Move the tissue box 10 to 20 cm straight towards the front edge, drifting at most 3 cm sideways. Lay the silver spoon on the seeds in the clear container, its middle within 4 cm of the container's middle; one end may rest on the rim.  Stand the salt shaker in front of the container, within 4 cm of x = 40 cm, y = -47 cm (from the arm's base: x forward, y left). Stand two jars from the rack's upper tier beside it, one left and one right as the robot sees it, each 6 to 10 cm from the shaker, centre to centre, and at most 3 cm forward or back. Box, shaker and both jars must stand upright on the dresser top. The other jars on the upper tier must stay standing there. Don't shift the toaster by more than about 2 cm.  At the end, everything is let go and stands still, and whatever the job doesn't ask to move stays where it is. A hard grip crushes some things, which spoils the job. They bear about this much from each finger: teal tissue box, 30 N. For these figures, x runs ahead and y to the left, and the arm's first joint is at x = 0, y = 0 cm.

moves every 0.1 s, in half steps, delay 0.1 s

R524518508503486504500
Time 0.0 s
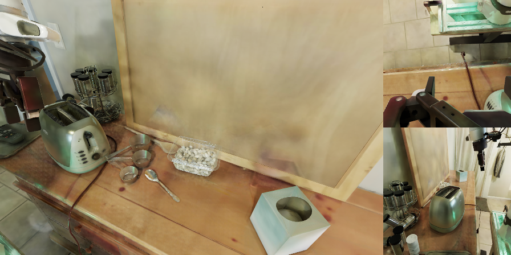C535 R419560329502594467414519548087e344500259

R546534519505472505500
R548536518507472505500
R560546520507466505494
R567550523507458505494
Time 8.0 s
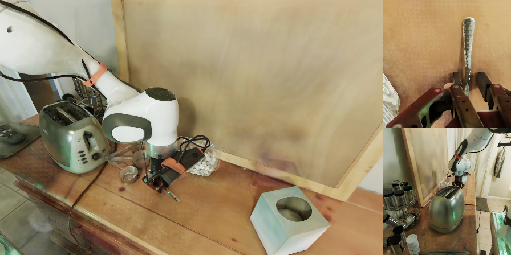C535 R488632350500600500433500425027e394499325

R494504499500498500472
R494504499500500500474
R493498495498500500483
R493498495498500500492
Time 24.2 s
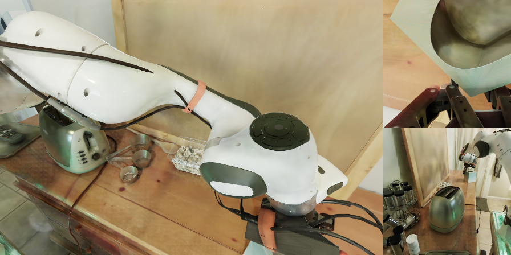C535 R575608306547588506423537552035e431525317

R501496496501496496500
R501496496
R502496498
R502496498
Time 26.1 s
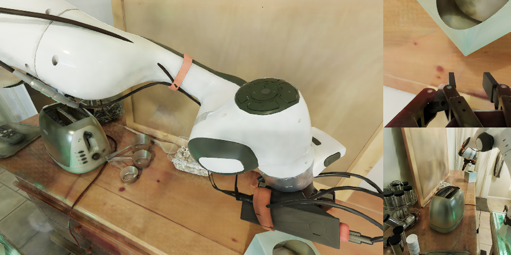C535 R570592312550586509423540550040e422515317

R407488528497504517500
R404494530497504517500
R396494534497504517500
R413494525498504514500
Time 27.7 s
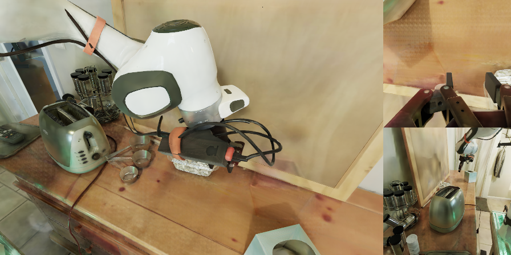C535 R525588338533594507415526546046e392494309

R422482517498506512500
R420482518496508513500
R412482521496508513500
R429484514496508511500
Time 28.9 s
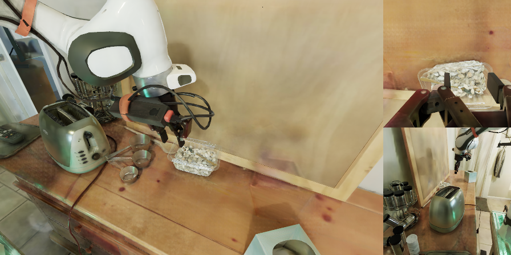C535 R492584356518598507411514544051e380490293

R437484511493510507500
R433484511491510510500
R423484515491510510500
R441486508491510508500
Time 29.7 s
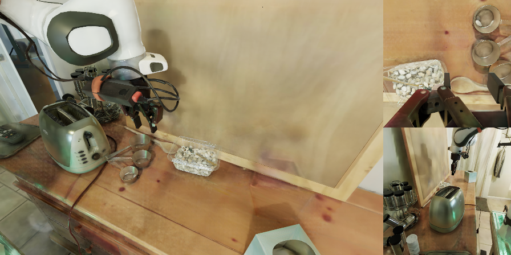C535 R471581367510599505410507543051e375489288

R441486512493510507500
R438486515493512507500
R428486518491512510500
R443488514493512509500
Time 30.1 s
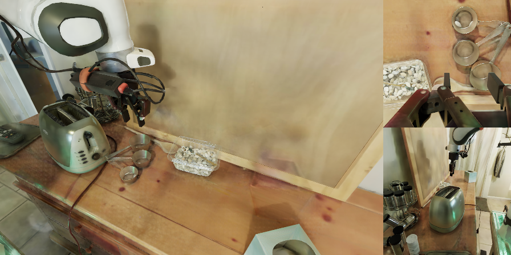C535 R462580372507600503409505542051e374489286

R440488516493512509506
R436490519494512511506
R427490524494512513505
R442490518494512511500
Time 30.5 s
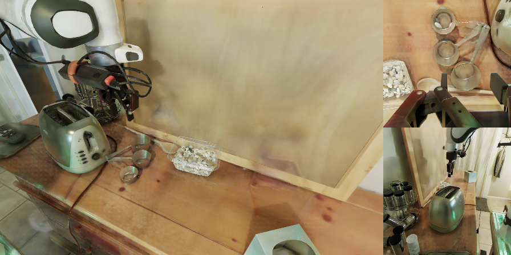C535 R451579378503600502409501542057e372489286

R442490518495512507500
R439492521494512503500
R427492526494512503500
R440492518494512503500
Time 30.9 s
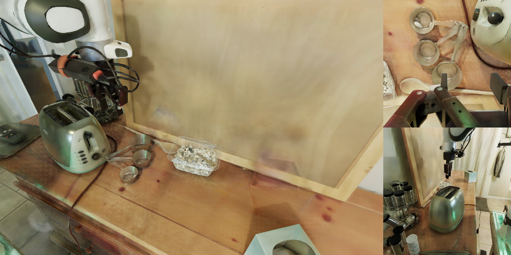C535 R441579384501600502409500542057e372489286

R440492518494512503500
R438492519496512503500
R431492524496512503500
R444494518496512503500
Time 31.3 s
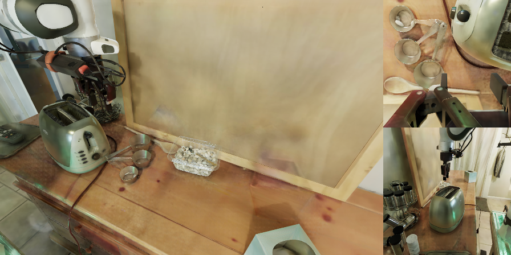C535 R429578390501600502409500541057e370489285

R442494520494512501500
R441496522494512501500
R432496528494514501500
R447496521496514503500
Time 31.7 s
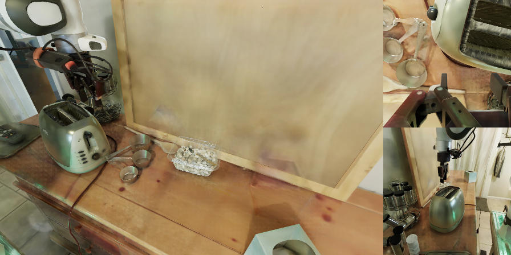C535 R420578395501600502409500541057e369489285

R445496523496512503505
R443496526496512503505
R435498533494512501505
R450498527494512501500
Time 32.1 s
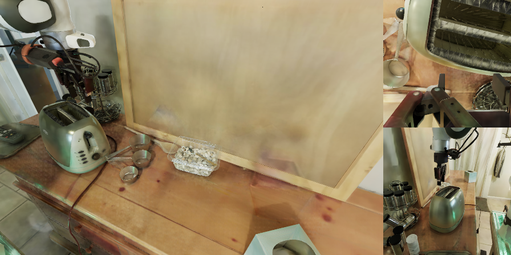C535 R409578400500600503409499541063e368489286

R449500533494512501500
R447500537494514501500
R441498545494514501500
R454498540496512501500
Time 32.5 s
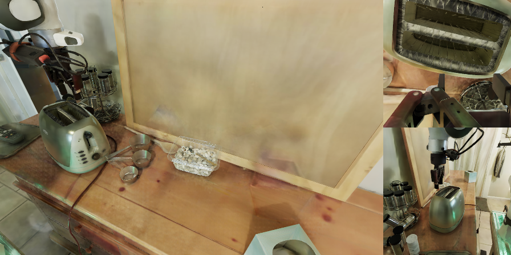C535 R398578404500600502409499541063e368489288

R453496546496512501500
R451496549496512501500
R443496556496512501500
R455498548496512499500
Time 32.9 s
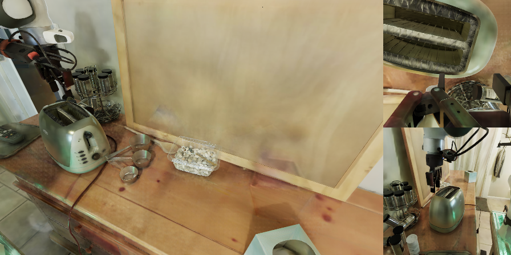C535 R386578410500600502409499541063e367489291

R452498551496512499500
R448500555496514501500
R439498561496514501500
R454498552496512501500
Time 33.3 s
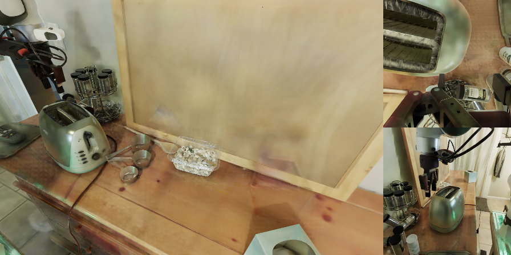C535 R377578415500600502409499542063e366488295

R452504555496512501506
R449508557496512501506
R442512563496512501500
R456510554496512499500
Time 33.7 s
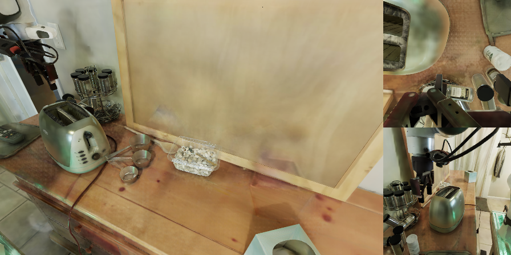C535 R366579421500600501409499541069e366489301

R457522558496512499500
R458532562498512498500
R454538565498512498500
R467532554498512498500
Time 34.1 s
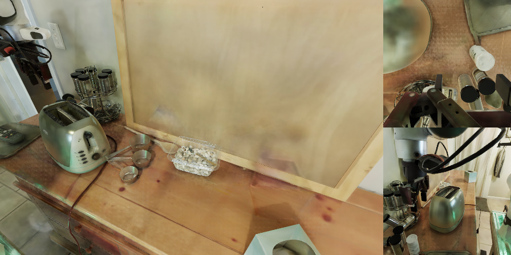C535 R358582426499600501409499541069e365489307

R476534551498512498500
R487534545498512498500
R493532542498512498500
R496530539498512498500
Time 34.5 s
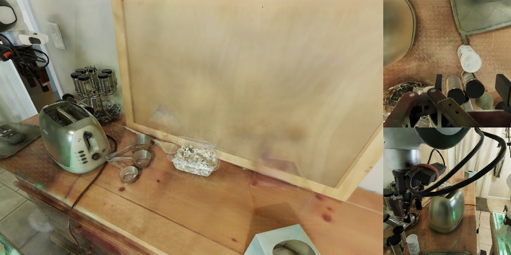C535 R352587430499600501409498541069e364490313

R498526537498512498500
R499522533497512496500
R501520530497512496500
R503518530499512496500
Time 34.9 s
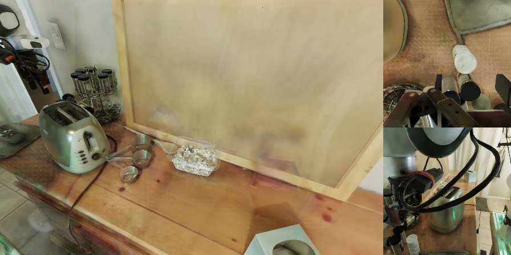C535 R349590432498600500409498542069e364491317

R505518530499512496500
R507518529499512496500
R510514525497510496500
R512510524497510496500
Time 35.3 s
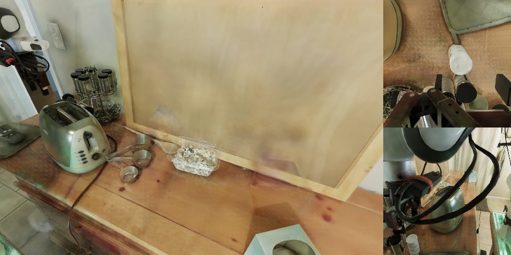C535 R348592434498600501409498542069e364492318

R516506522499510496500
R515504520499510496500
R515504518499510496500
R517504517499510494500
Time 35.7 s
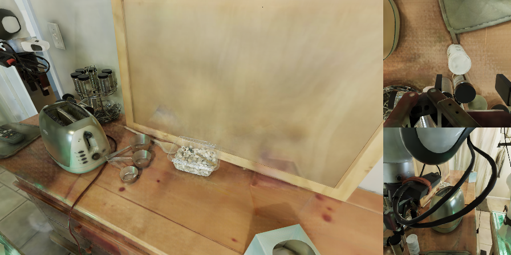C535 R348592435498600501410498543069e364492320

R517504515497510494500
R514504512497506496500
R509502505
R506500499
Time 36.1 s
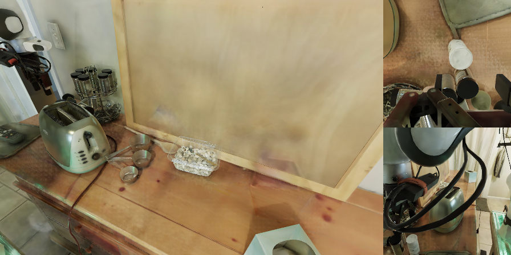C535 R350593437499600501411499546069e364493321

R501496494
R499496492
R499496492
R501498494
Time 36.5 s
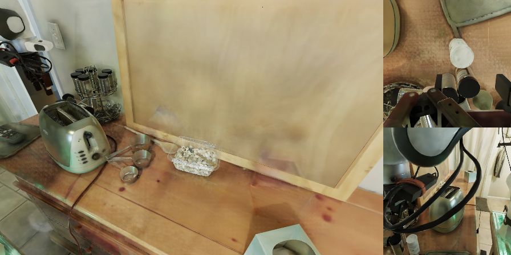C535 R350593437500600500411500546069e364493322

R501498494
R501498496
R501498496
R501498496
R501498496
R499528492
R494558487
R491574485
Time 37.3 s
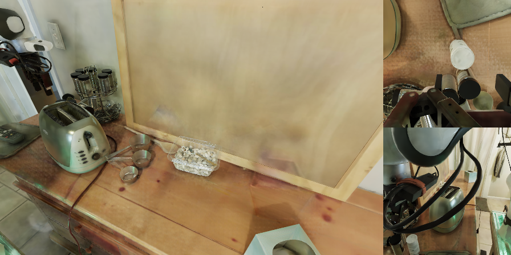C535 R350596435500600498411501546069e364493323

R491590493
R494592503
R495586509
R496576511
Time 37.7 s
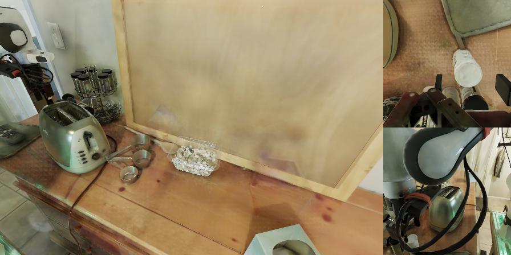C535 R349607433500600497411501546069e364494325

R496562513506502501500
R496550513506502501500
R496542511506502501500
R496536511
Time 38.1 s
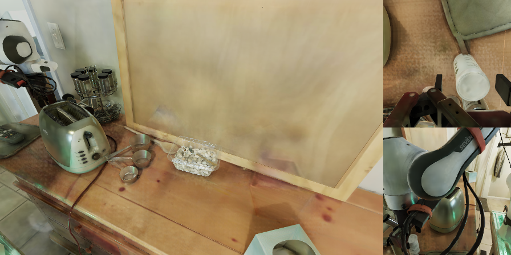C535 R349614433500600498411501546069e364495328

R496534511
R496532511
R496532511
R496532511
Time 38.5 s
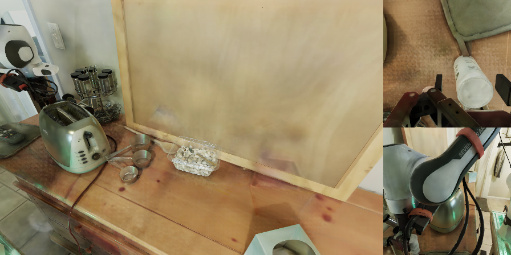C535 R349617433500600498411501546069e364496329

R498526511
R498520511
R498516511
R498512511
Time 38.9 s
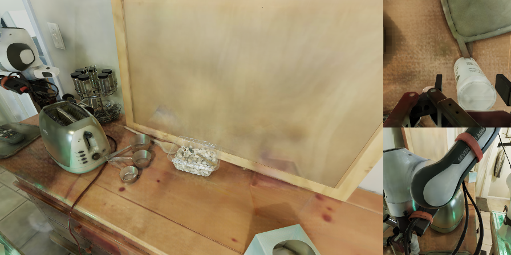C535 R349618433500600498411501546069e364496330

R498512511
R497512507
R499508504
R498504502
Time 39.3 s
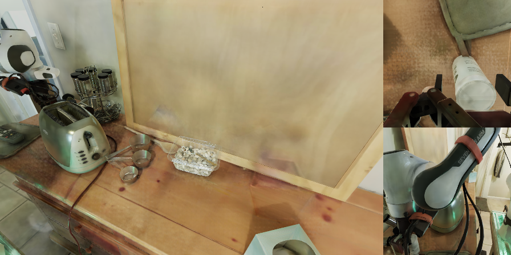C535 R349620435500600500411500546069e364496330

hold
hold
hold
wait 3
R502498500500500500460
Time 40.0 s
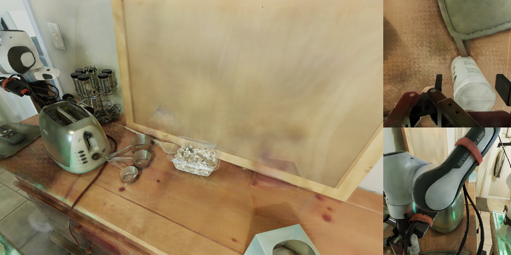C535 R349620435500600500411500546069e364496331

R502498500500500500460
R502498500500500500460
R500498500500500500460
R500498500500500500460
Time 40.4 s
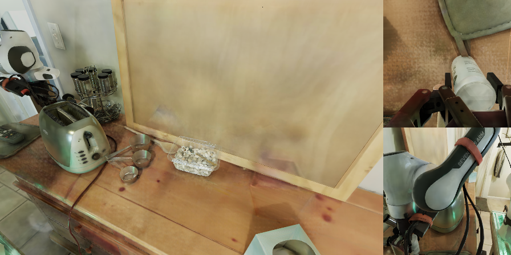C535 R349620435500600500411500546041e364496331

R500498500500500500460
R500498500500500500460
R500498500500500500460
hold
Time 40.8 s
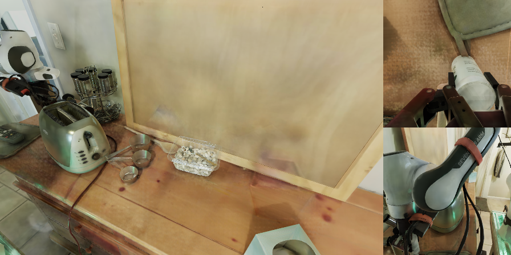C535 R349620435500600500411499546041e364496329

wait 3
R499452496
R497404494
R504360485
R508334476
R522332462
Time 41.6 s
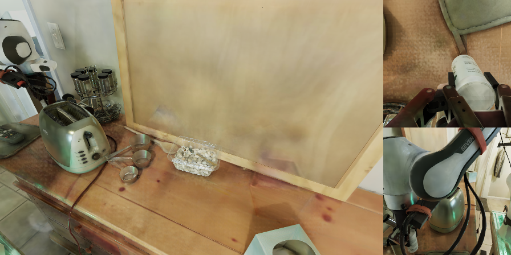C535 R349605435501600502412500547041e364494324

R532340452
R547354441494498503490
R556364436495496505490
R571382429495496507490
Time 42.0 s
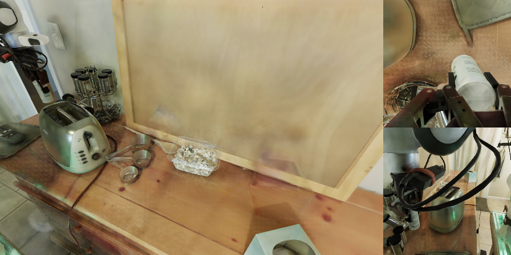C535 R358580428504600502413502548041e365490309

R583394425495494509490
R583422427495494509490
R575446430497494509490
R566466434497494509490
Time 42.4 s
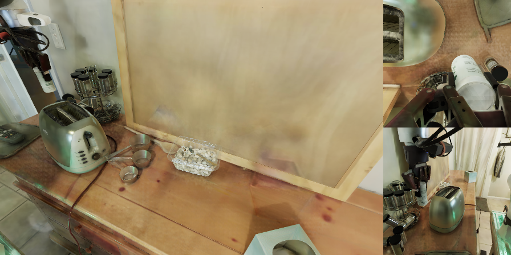C535 R372568420504600501413503549041e365489300

R542482448497494509490
R542492448497492509490
R550496447497492509490
R561498441497492509490
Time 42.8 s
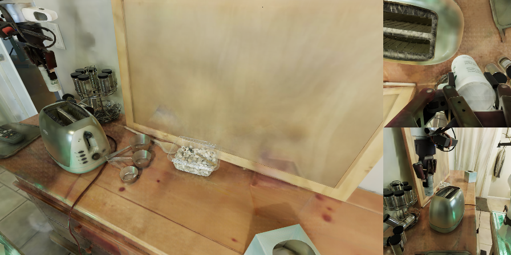C535 R381565414503600501413502549041e366488293

R550498449497494509490
R552498449499494506490
R554498446499492506490
R563500443499492504490
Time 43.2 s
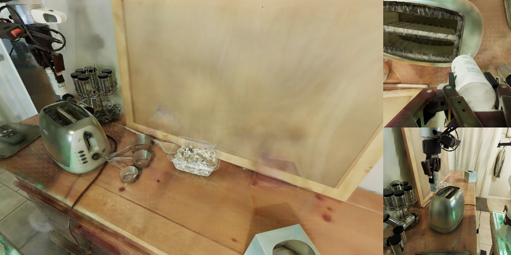C535 R392565407502600501413501549041e366489288

R553500451499492504490
R556500450499492504490
R560500447499492504490
R570500444498492502490
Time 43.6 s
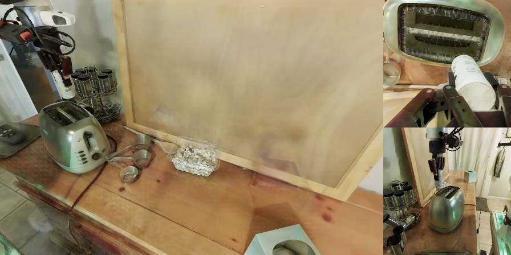C535 R401565401501600501413501549041e366489285

R555498452498492502490
R556498450499492504490
R558498450499492504490
R568500444499492504490
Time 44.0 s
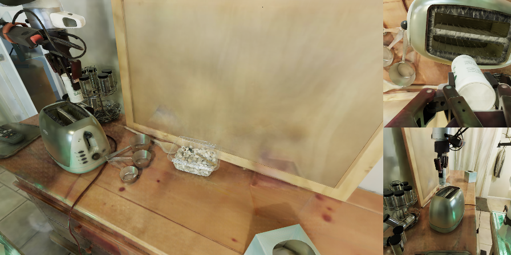C535 R412565394501600501413501549041e366490282

R553500455499494504490
R555500454499494504490
R559502452498492502490
R568502448498492502490
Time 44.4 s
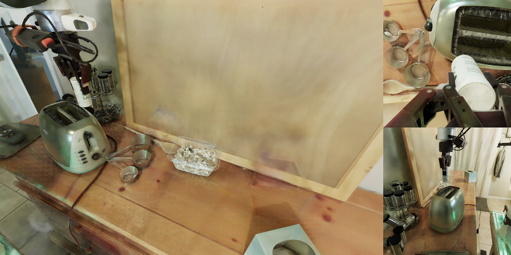C535 R421565389501600501413501549041e367490280

R554502456499492504490
R555504454499492504490
R559506454499492504490
R569508450498492502490
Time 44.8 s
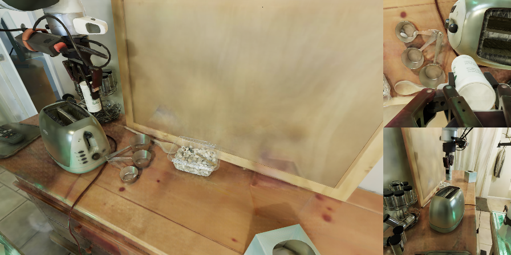C535 R431566382501600500413501549041e367490279

R554508460499492504490
R556510462501492504490
R562514461500492502490
R574516459500492502490
